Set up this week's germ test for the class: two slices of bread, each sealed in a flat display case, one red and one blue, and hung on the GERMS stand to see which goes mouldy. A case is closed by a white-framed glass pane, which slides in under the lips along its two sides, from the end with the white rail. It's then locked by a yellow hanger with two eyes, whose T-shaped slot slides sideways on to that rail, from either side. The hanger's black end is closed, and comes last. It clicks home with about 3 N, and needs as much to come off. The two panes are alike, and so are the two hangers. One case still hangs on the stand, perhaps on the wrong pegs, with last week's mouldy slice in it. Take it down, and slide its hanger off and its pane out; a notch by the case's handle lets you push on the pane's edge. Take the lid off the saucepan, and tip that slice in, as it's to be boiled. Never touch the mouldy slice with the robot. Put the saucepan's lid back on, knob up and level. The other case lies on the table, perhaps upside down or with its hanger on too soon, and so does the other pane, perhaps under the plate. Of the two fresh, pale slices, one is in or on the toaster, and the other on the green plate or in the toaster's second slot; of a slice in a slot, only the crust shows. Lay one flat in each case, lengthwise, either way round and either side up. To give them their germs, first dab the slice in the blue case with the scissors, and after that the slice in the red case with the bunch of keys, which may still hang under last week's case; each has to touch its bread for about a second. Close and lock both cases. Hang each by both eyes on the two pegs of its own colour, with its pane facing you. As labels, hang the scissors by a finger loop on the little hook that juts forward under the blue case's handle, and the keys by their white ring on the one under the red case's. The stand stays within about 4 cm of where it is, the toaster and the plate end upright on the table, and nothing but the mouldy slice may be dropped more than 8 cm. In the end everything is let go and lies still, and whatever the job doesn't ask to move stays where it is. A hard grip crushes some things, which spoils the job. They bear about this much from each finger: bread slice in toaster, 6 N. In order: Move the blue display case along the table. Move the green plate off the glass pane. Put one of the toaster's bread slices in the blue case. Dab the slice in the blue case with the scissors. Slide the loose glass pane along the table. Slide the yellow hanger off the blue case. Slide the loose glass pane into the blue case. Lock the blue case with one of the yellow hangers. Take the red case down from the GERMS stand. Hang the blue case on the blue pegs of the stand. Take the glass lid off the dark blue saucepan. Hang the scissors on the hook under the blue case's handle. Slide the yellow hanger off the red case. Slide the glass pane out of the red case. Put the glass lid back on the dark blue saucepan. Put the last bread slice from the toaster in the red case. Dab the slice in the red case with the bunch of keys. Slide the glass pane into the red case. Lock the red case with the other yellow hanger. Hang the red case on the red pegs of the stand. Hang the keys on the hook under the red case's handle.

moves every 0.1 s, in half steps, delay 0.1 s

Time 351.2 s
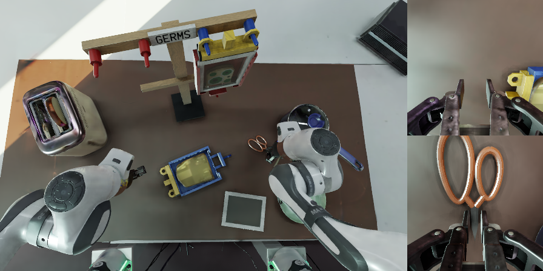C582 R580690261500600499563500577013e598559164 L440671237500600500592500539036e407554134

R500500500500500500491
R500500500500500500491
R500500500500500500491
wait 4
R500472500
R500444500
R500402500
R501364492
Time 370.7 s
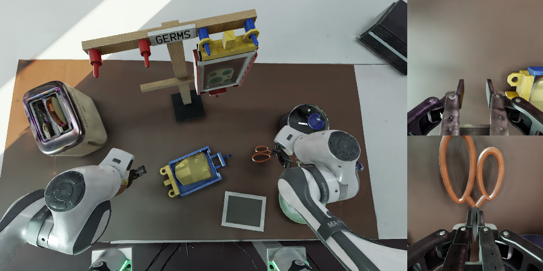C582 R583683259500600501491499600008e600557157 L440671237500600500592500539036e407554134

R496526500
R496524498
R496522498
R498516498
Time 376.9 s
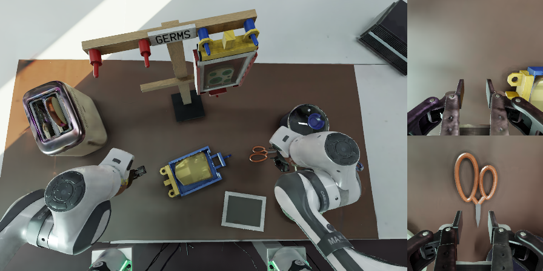C582 R573676256500600501493500600036e599555152 L440671237500600500592500539036e407554134

R318502323492528501500e495484419
R338496303492528501500e508484408
R374492307494528499500e522484410
R418490334496526500500e533486419
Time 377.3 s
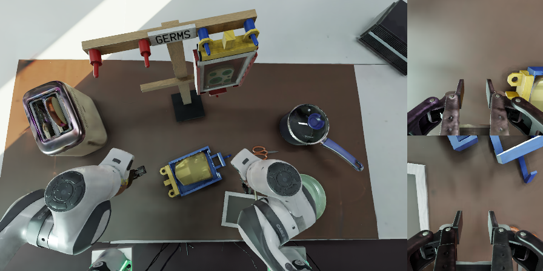C582 R543679233500600495504505600036e595554146 L440671237500600500592500539036e407554134

R459490379498520500500e535490435
R492490427498514500500e531492453
R512488463500510500500
R518490480500508500500
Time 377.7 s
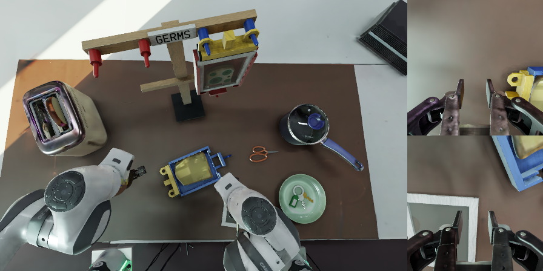C582 R532679217500600493511507599036e596553140 L440671237500600500592500539036e407554134

R518490484502508500500
R514490483502508500500
R514490481502506500500
R510490483
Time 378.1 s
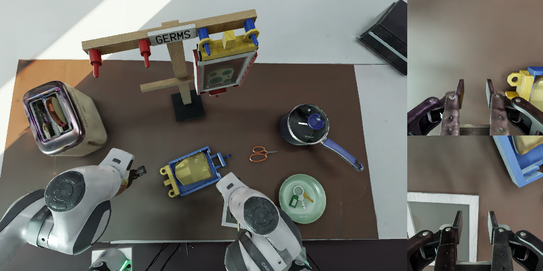C582 R533679217500600492513508599036e597553139 L440671237500600500592500539036e407554134

R508490485
R505494490
R502498496
hold
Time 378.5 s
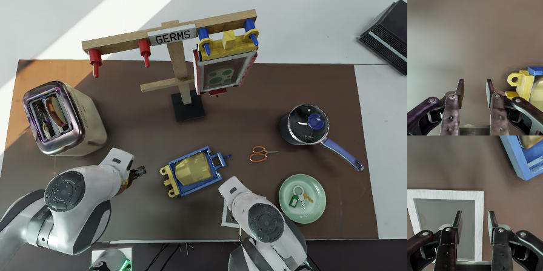C582 R534678214499600493514507599036e599553137 L440671237500600500592500539036e407554134

R499502506
R499504506
R499504506
R497504506
R497504506
R497504506
R497504506
R497504506
R499522506
R499542508
R499558508
R499568508
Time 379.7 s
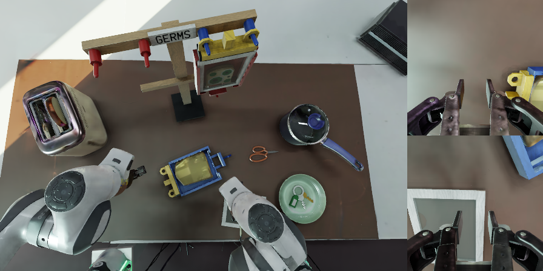C582 R535679214499600493515507599036e599553137 L440671237500600500592500539036e407554134

R501560506
R501544506
R501530506
R501520506
